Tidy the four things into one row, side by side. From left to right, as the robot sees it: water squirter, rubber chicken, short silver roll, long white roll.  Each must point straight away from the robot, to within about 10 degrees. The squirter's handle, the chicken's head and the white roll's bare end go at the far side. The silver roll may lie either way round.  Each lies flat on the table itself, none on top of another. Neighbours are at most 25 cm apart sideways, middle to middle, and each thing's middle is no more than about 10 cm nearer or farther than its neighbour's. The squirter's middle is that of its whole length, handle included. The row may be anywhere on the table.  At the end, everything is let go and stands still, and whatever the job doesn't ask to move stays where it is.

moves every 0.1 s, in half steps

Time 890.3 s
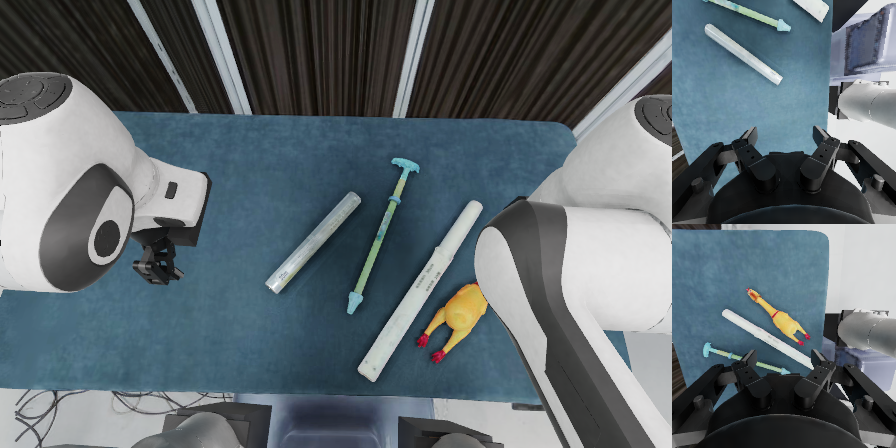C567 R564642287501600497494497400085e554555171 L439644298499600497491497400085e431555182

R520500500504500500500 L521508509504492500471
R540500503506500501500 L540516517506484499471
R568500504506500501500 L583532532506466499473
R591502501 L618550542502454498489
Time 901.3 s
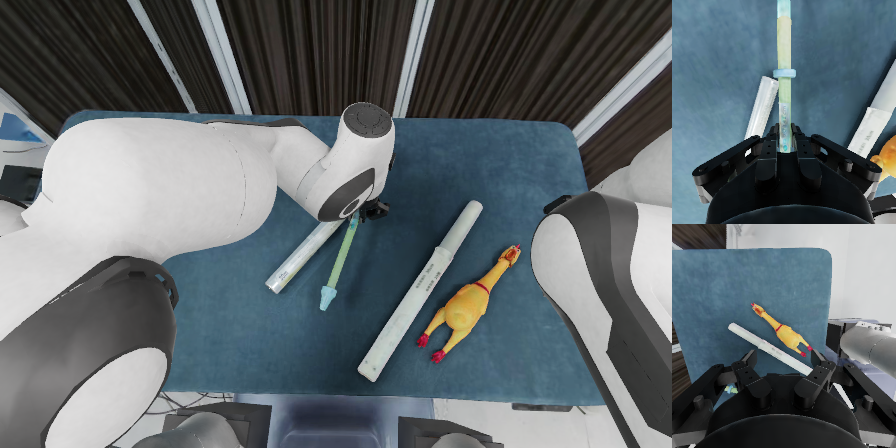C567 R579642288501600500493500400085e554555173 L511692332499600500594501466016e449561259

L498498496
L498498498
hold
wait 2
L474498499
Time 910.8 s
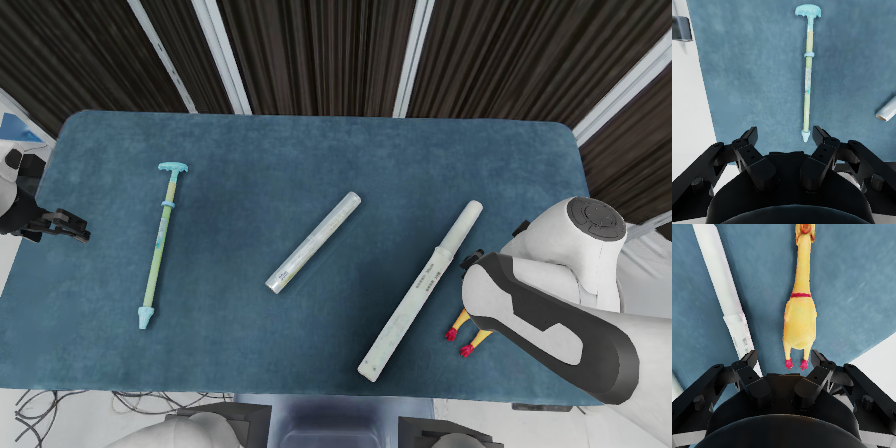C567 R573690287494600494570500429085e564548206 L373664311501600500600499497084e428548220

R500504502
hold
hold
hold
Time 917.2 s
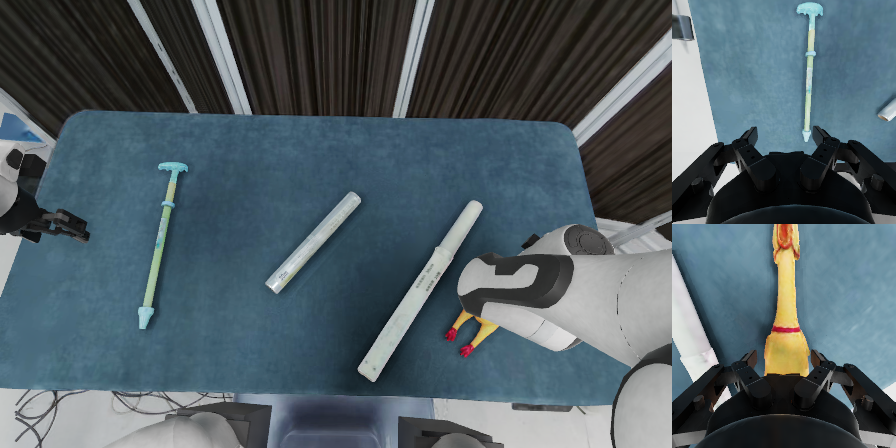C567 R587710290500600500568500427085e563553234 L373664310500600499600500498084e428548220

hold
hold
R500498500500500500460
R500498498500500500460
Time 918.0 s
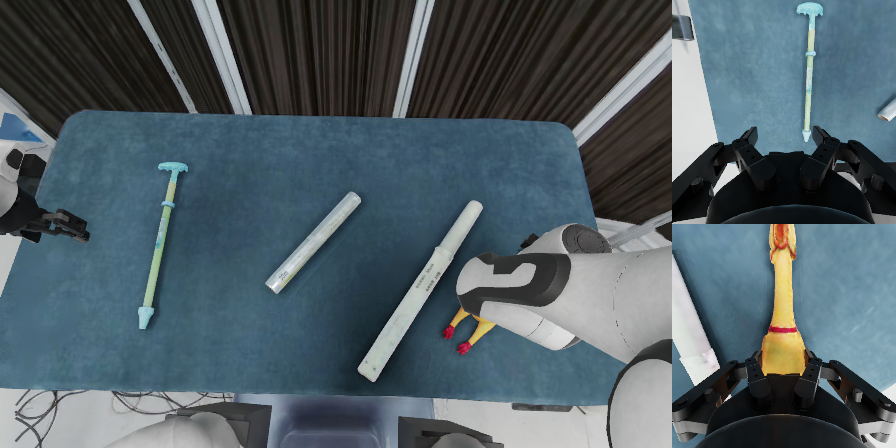C567 R587710290500600500569500427060e563553235 L373664310500600499600500498084e428548220

R502498498500500500460
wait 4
R500484498
R500470498
R498442498
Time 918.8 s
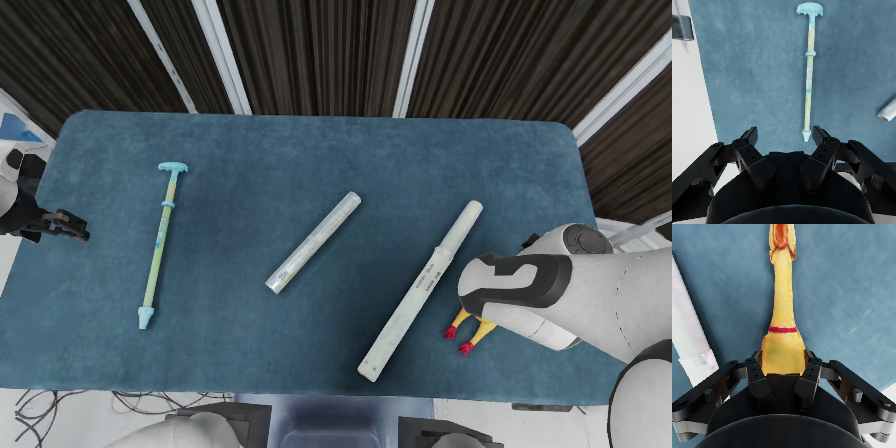C567 R588709290501600499569499428060e563553233 L373664310500600499600500498084e428548220

R494416497
R468392502502500504490
R441376507504498504490
R412398510504492504490
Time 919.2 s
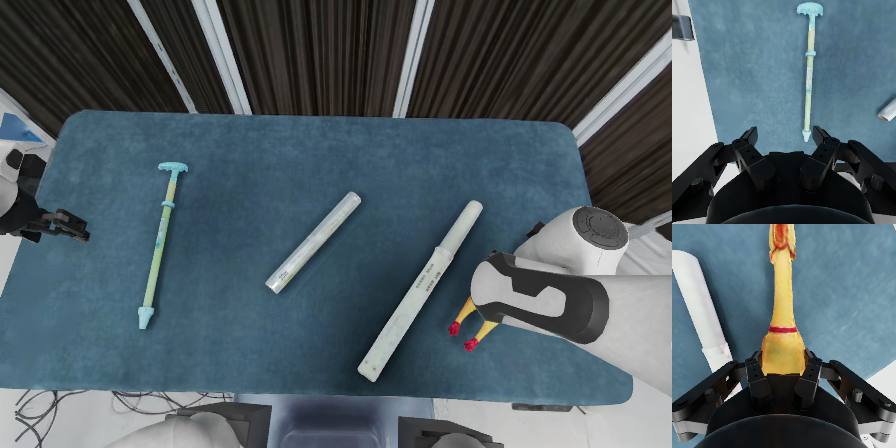C567 R585698292501600499571499429060e564550222 L373664310500600499600500498084e428548220

R396426510504490502490
R407458503502490500490
R426482493500492498490
R457492487
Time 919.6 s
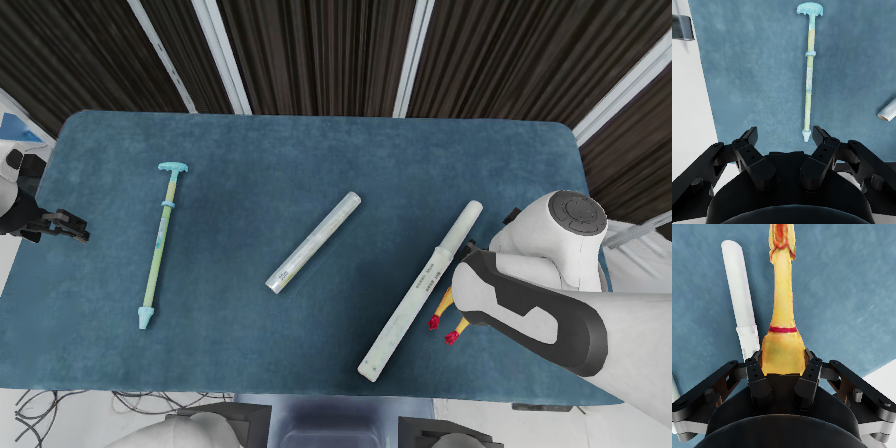C567 R572692296499600501575501434060e563548214 L373664310500600499600500498084e428548220

R480492486
R493492487
R495490487
R495490487
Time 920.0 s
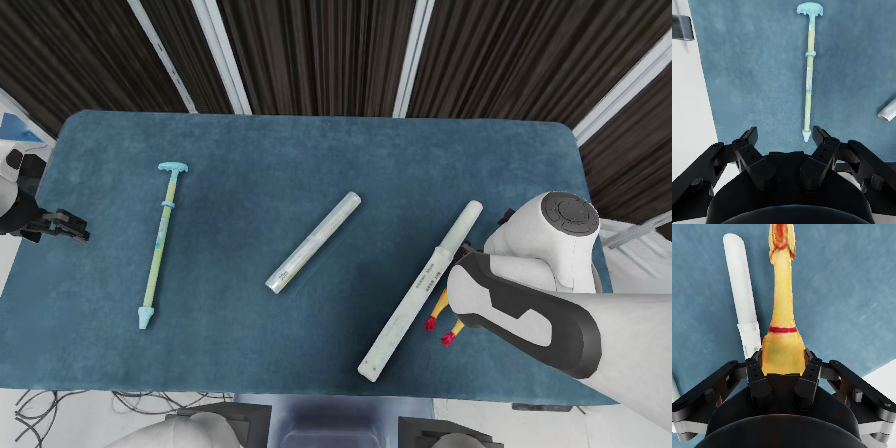C567 R571693295499600500575501434060e563548214 L373664310500600499600500498084e428548220

R497490488
R497490490
R497488490
R497488490
R497488490
R497488490
R497488490
R497488490
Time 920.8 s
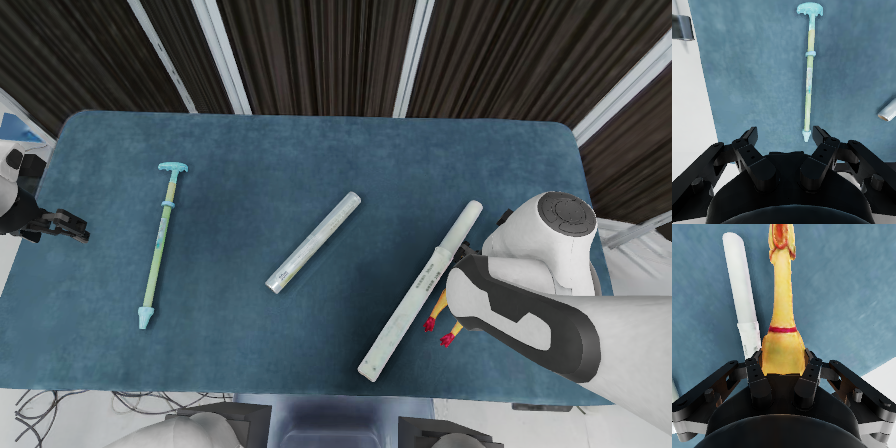C567 R571692295500600500575500434059e563548213 L373664310500600499600500498084e428548220

R499490492
R503492494
R504496496
R504500498
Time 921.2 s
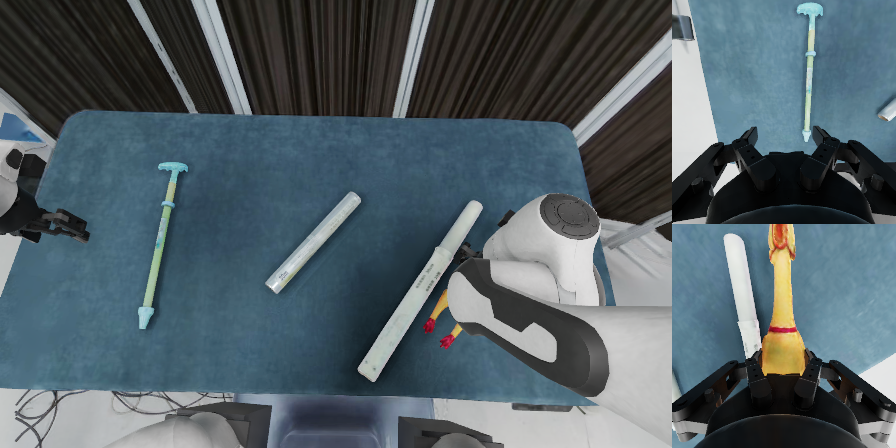C567 R570691294500600500575500434059e563548210 L373664311500600499600500498084e428548220

hold
R502504500
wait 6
R479502506498496500490
R454502511498492500490
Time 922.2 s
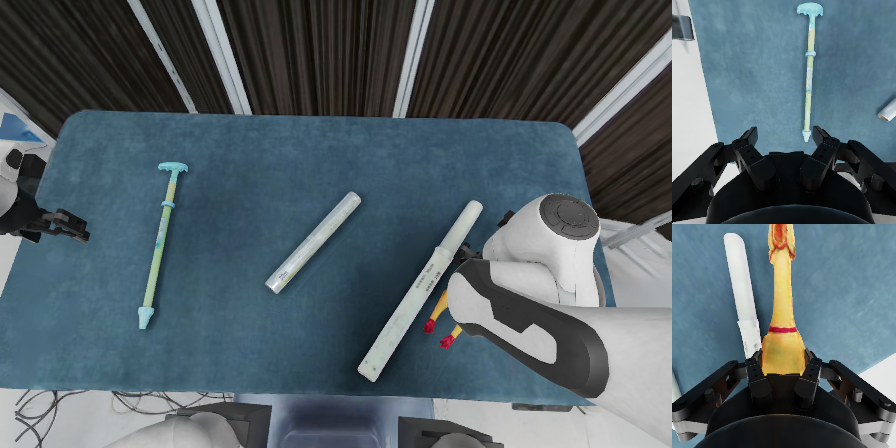C567 R570691294500600500575500434059e563548210 L373664311500600499600500498084e428548220

R409502521500486500490
R371504531500482500490
R336504541500478502490
R317506549498476502490
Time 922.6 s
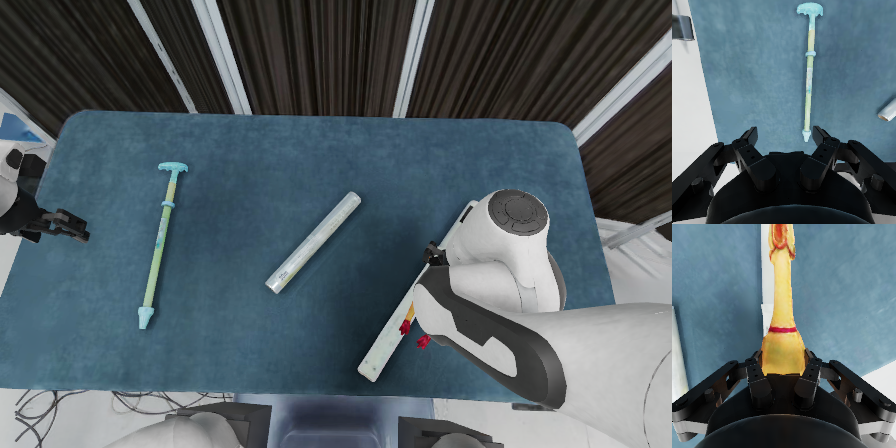C567 R552690296502600502582500443059e560548212 L373664311500600499600500498084e428548220

R310510554498474504490
R310516556496474504490
R310520556494474503490
R310522556494476501490
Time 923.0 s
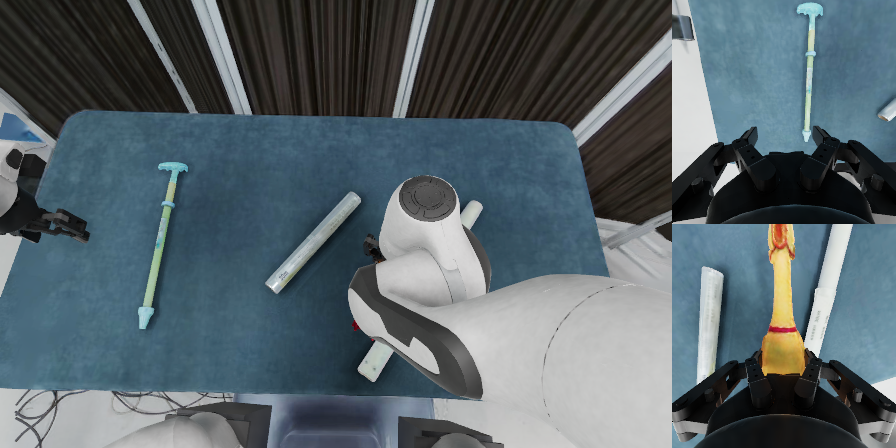C567 R525688302501600503590500457059e553549218 L373664311500600499600500498084e428548220

R308522558494476501490
R306522556494476503490
R304524556492476503490
R304524556492476503490
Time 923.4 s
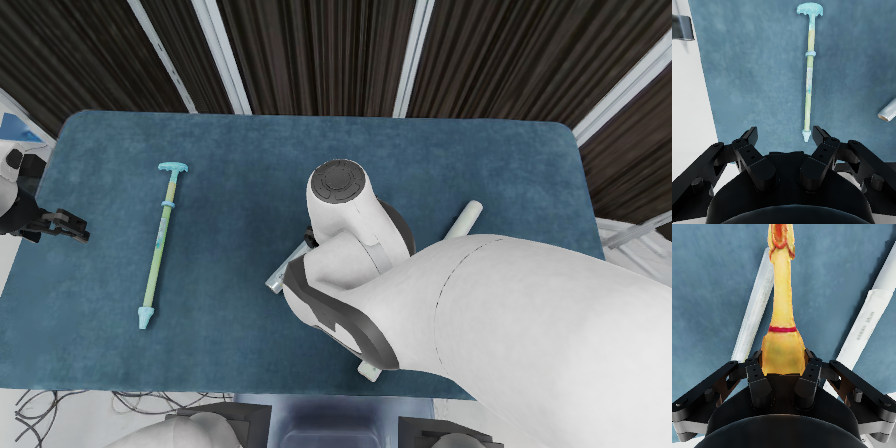C567 R498688308501600503596500470059e544552229 L373664311500600499600500498084e428548220

R302524555494476503490
R302524555494474501490
R306530554494474501490
R312536554496474500490
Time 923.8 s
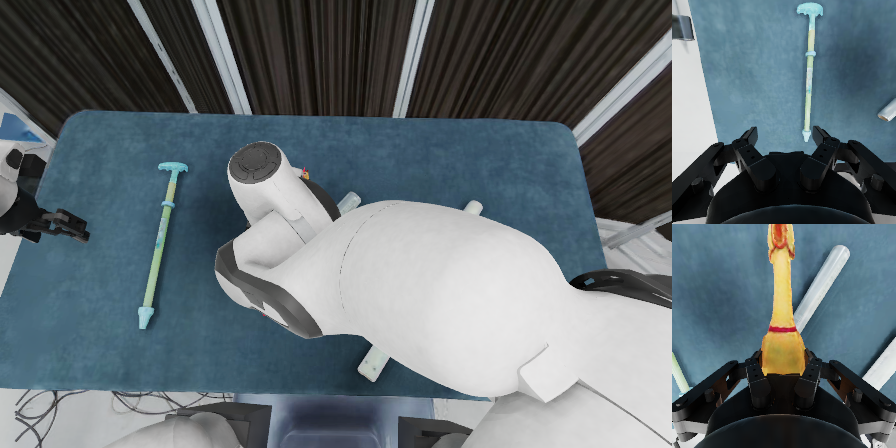C567 R471688314500600502599501484059e534559239 L373664311500600499600500498084e428548220

R328550554496476500490
R343564550496478498490
R376582542496484498490
R403596535498488498490
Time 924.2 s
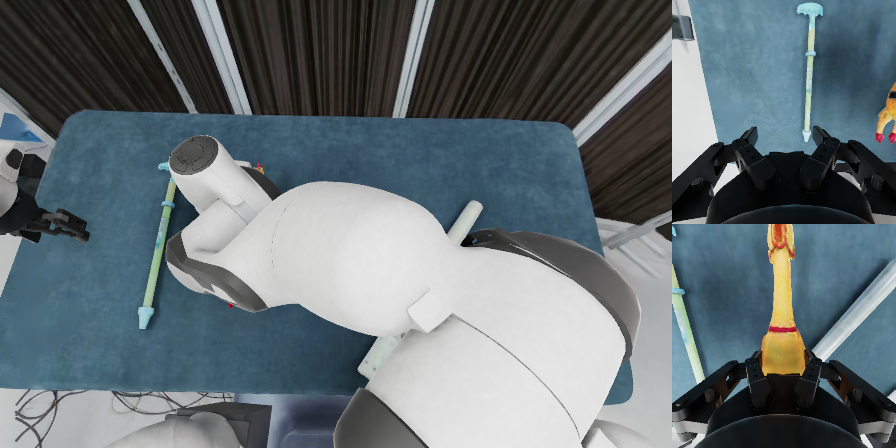C567 R450694319500600501600501495059e523569249 L373664311500600499600500498084e428548220

R439598525498492498490
R462592518
R474572513
R479554512
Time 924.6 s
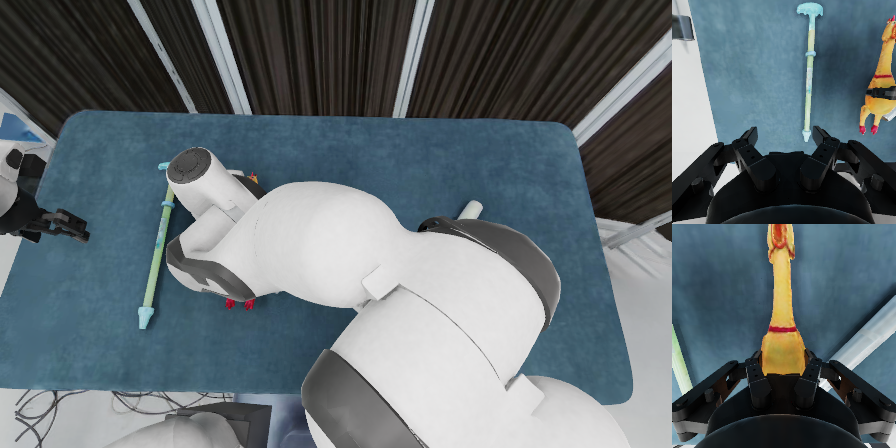C567 R446705321501600499600499497059e518577255 L373664311500600499600500498084e428548220

R481536510
R481524510
R483518510
R483516510
R483518508
R483518508
R483520508
R483520508
R483520508
R485520508
R485520508
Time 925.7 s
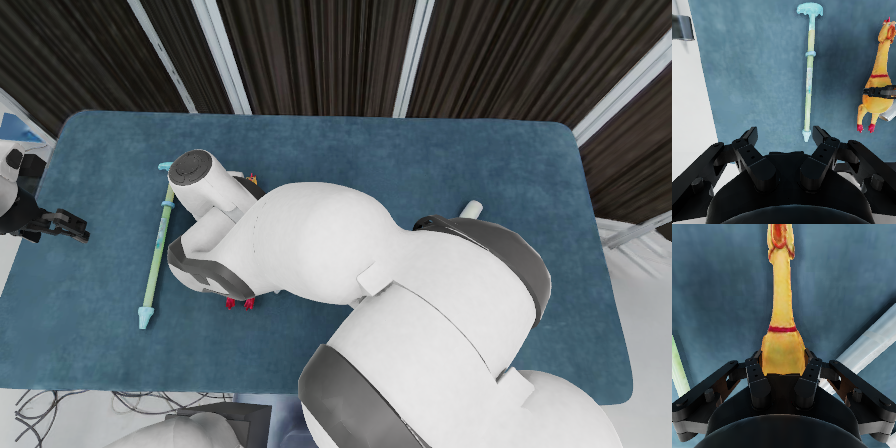C567 R446707321501600499600499497059e518578255 L373664311500600499600500498084e428548220

R485518506
R487516507
R487514507
R489514507
R489514507
R489514505
R489514505
R489514505
R489514507
R489514507
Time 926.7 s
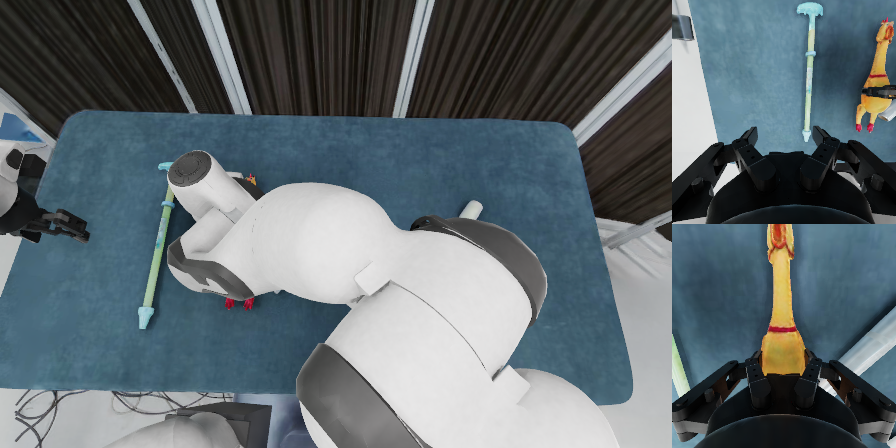C567 R445707321500600499600500497059e517578256 L373664310500600499600500498084e428548220

R491514505
R493512505
R493510505
R493508505
R493508505
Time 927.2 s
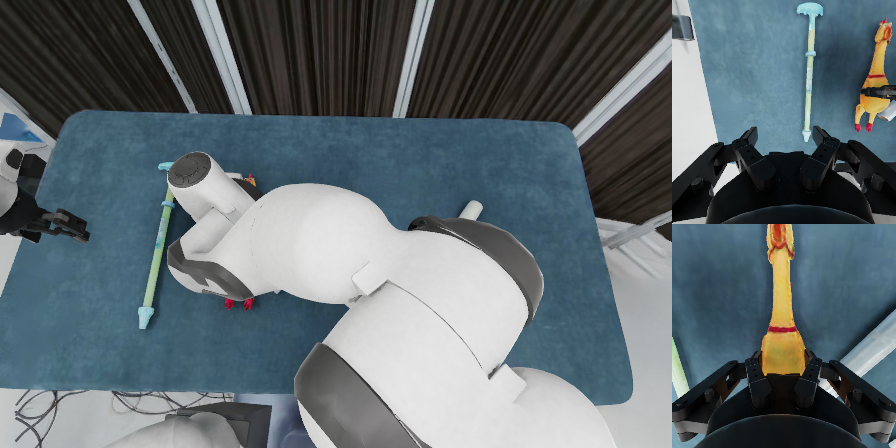C567 R445708321500600499600500497059e517579256 L373664311500600499600500498084e428548220

R495508505502500500526
R495508505502500500526
R495508505502500500526
R496508504500500500519
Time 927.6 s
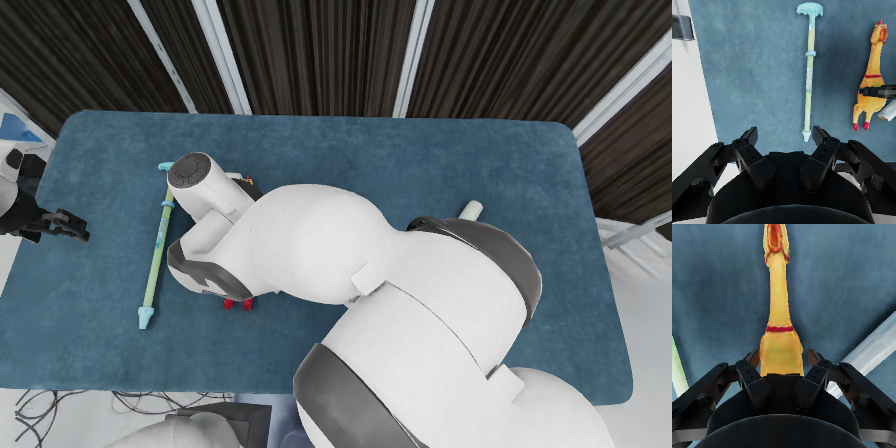C567 R444708322500600500600500497081e517579256 L373664311500600499600500498084e428548220

R496506504500500500507
R496508504
R498508502
R498508502
R498508502
R498508502
R498508502
R498508500
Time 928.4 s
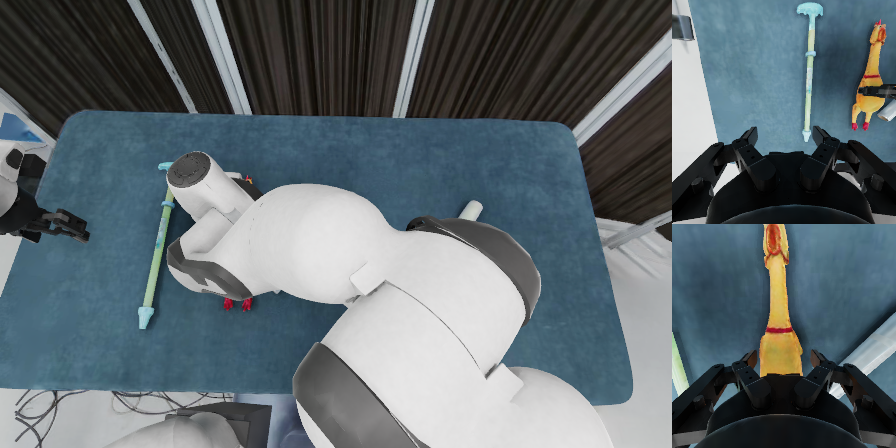C567 R444708322500600500600500497085e516579256 L373664311500600499600500498084e428548220

R498486500
R498462500
R504414498500500500483 L524504503500504500481
R511370493500502498483 L547506508500508500481
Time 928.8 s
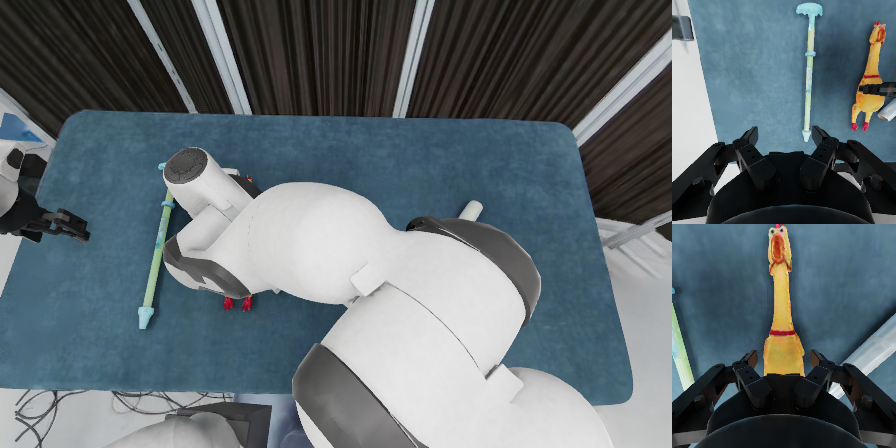C567 R443704324500600501600500497076e517578255 L373664311500600499600500497075e428548220

R561358477498510498484 L595512511500516500483
R609362461496516500500 L634518512500522500500
R662404443496524500500 L668522512502526498500
R698448427494530501500 L686520508504526498500
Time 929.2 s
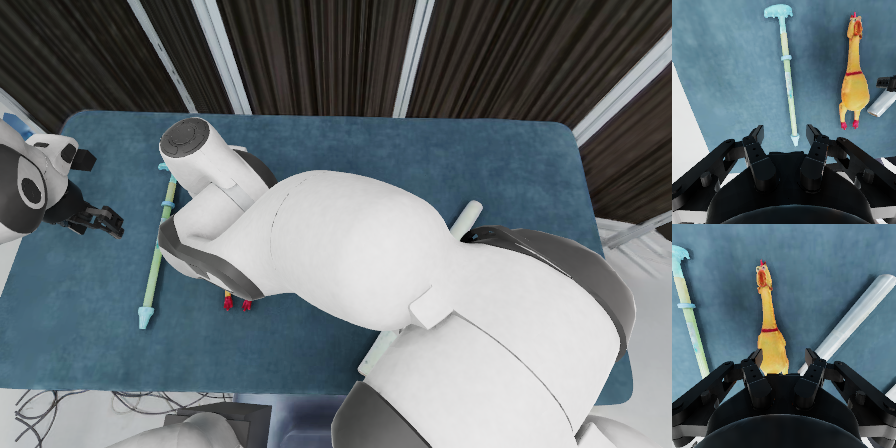C567 R455687324501600503599499490068e526567248 L391668316499600497599500484066e430548221

R713478418494532501500 L693516505506526499500
R711492416496534504500 L695512501506526497500
R705494417495534505500 L692512498506526497500
R697490416497534506500 L688512498506526497500
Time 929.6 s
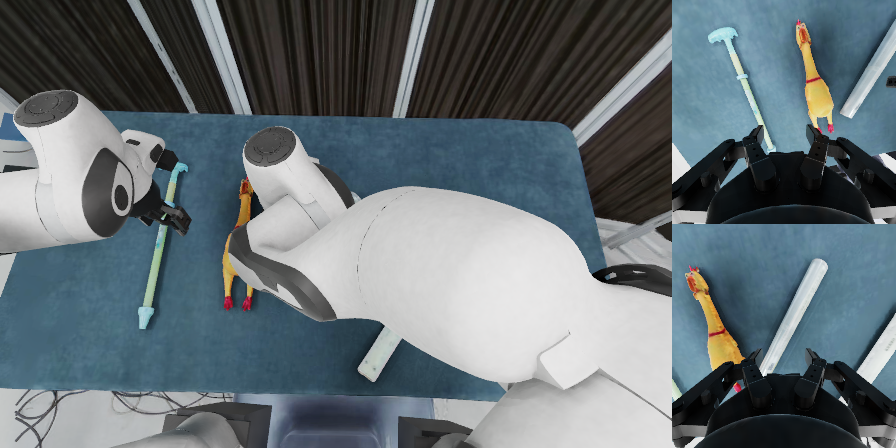C567 R485687317503600501596497474068e538557238 L420672319498600498595501468066e434548220

R695488420499532506500 L683514499504526496500
R691488420499532506500 L681516501504526496500
R690490422499530508500 L681522505502526496500
R688494421501530508500 L680528511500526496500
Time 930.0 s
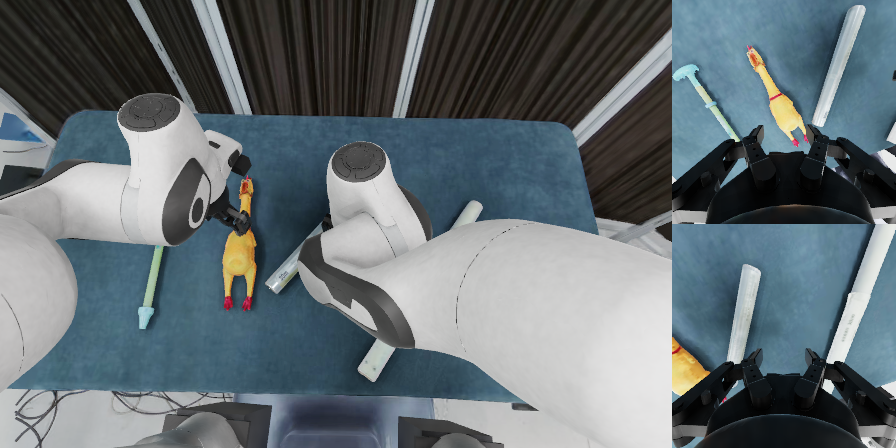C567 R514687310504600500590497457068e548551227 L448673320497600500588503452066e437548221

R680498427501528508500 L681536517499526494500
R672502428501526508500 L683540523499526494500
R645504434501522508500 L670556526497524494500
R622504442501518506500 L656570526496522496500
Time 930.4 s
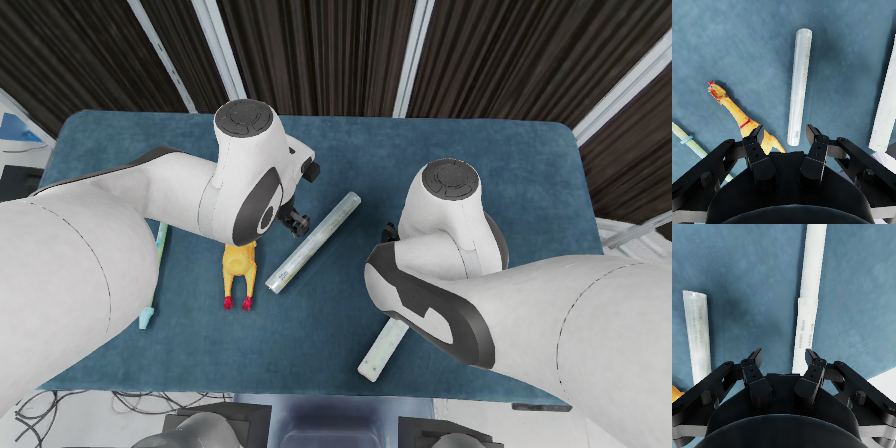C567 R540689304502600499583497444068e555549219 L476678322499600501580501439066e440550231

R584500452503512506500 L608586523496516498500
R559498459504506504500 L568596520498510500500
R532496468 L531584514
R515494472 L509566511
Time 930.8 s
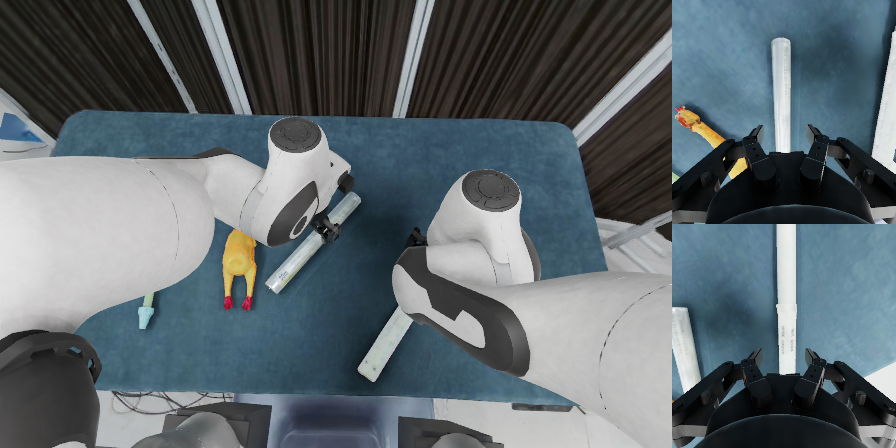C567 R549690301501600499579498439068e558548216 L487692324500600499575500434066e443554246

R507494475 L501534508
R507494477 L497510508
R507494477 L497496506
R507494477 L497492506
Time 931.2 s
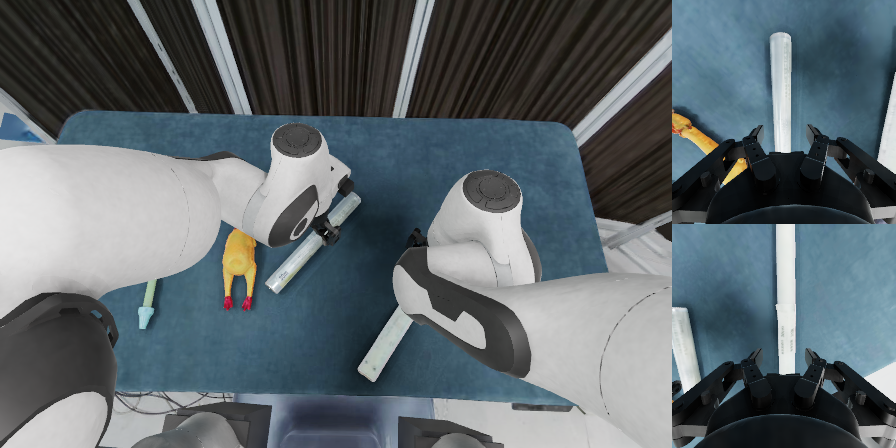C567 R549689301501600499579499439068e558548216 L488695325500600498575499434066e443556250

R507494477 L498492504
R507494477 L498494502
R507494479 L496494502
R504494484 L496494502
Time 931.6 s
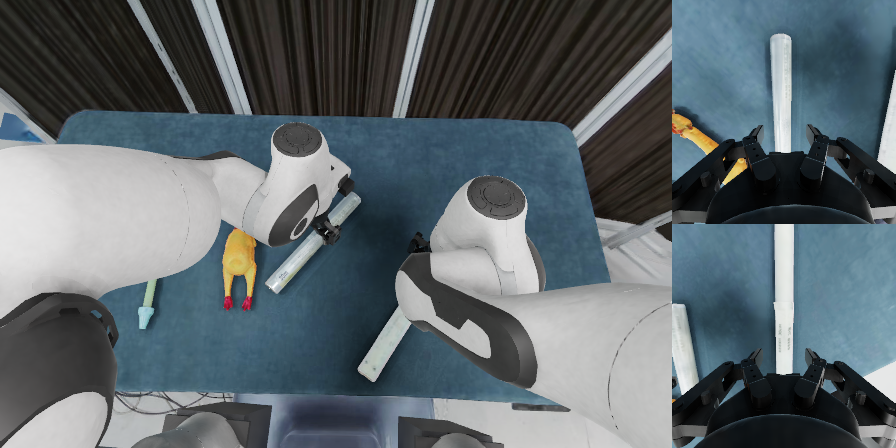C567 R549689299501600500580499440068e558548214 L488695325501600499575499434066e443556250

R501494492 L496494502
L496494502
L496494502
R498504504 L496494502
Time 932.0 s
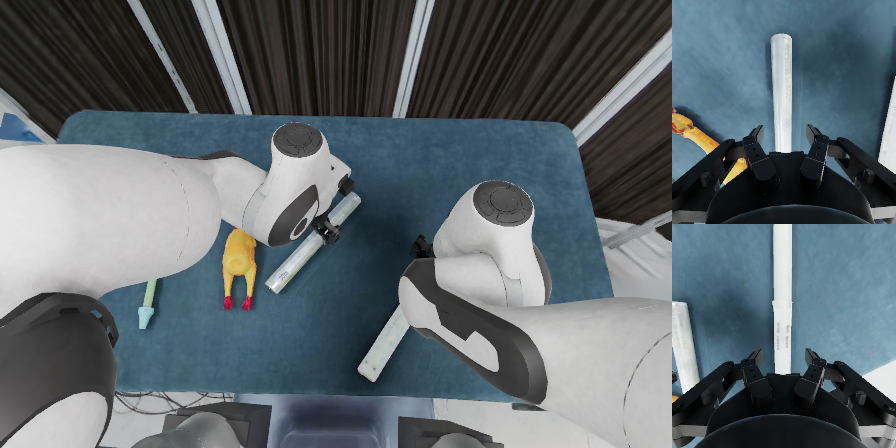C567 R550688298500600501581500441068e559548211 L488695325500600499576499435066e443556250

R498506504 L498494500
R498506504 L498494500
R498506504 L498494498
R498506504 L498494498
R498506504 L498494498
R498506504 L498494498
R498506504 L498494498
R498506504 L498494498
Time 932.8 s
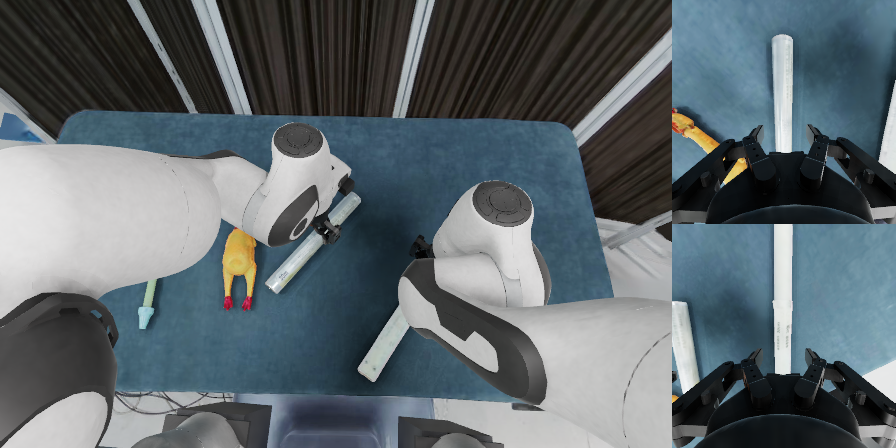C567 R550688298500600501581500441068e559548211 L488695325500600500576500435066e443556250

R498506504 L498494498
R500506504 L496496498
R500504504 L496498498
R499504506 L496500496
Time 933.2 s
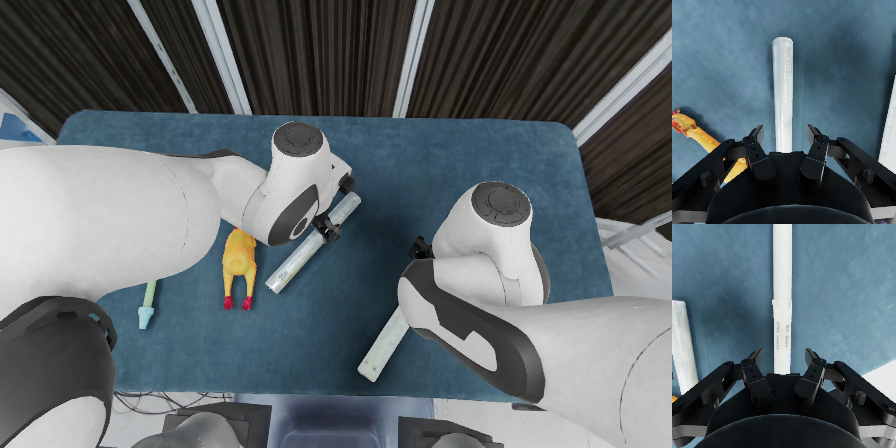C567 R550689297500600500581500441068e559548211 L488694326500600500576500435066e443555250

R499502508 L496500496
R499500508 L496502496
R497500508 L496502496
R493520505 L496518496
R489542505 L498534498
R488574503 L498558498
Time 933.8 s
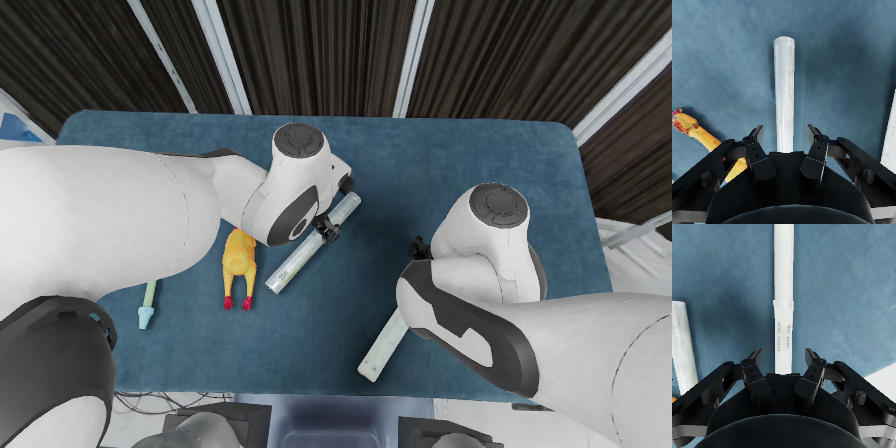C567 R549691298500600501581501441068e558548215 L487695326499600501576502435066e443556250

R488602499 L502582496
R492606497 L504592496
R494600497 L506592497
R496576502 L506576497
